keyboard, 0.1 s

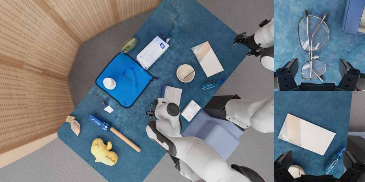R 577 881 281, 0 100 0, 77 0 -64, 85. L 124 1130 -103, -18 97 -17, 98 16 -11, 66. Camera 1167, 0 100 5, 100 0 0

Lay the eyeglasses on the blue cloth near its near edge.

-
